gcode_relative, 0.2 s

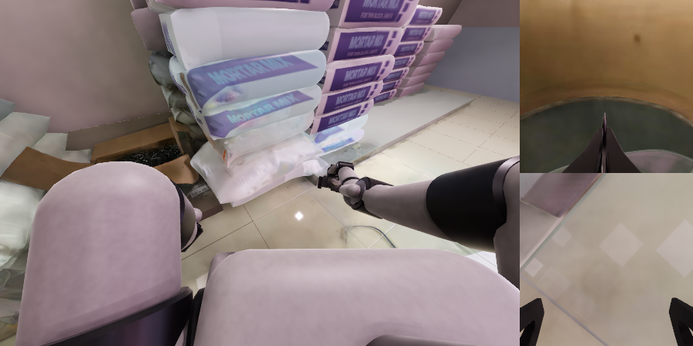R 590 -329 81, 33 -11 -94, -30 -95 0, 89. L 513 617 174, 57 52 -63, 67 -74 0, 2. Base. Camera 66 61 738, 71 0 -71, 0 -100 -1

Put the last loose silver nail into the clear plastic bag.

T2 G91 G1 X-3.8 Y-3.0 Z-6.1 A-0.1 B0.1 C0.0 S0.0
